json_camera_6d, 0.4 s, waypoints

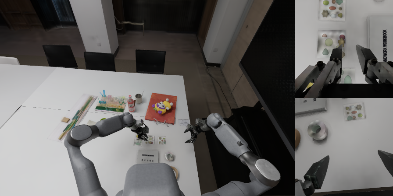R 300 318 1117, -49 57 65, 9 -71 69, 88. L -1 341 1154, 49 64 59, -8 71 -70, 25. Camera 1161, 0 -69 -72
{"right": {"position": [0.300, 0.318, 1.117], "rotation": [-0.865, -0.402, -0.302, 0.090, -0.715, 0.693], "gripper": 0.088}, "left": {"position": [-0.001, 0.341, 1.154], "rotation": [0.866, -0.298, -0.402, -0.080, 0.711, -0.699], "gripper": 0.025}}

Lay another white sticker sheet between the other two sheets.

{"right": {"position": [0.300, 0.318, 1.117], "rotation": [-0.865, -0.402, -0.301, 0.090, -0.715, 0.694], "gripper": 0.088}, "left": {"position": [-0.012, 0.308, 1.121], "rotation": [0.862, -0.297, -0.412, -0.083, 0.717, -0.692], "gripper": 0.026}}
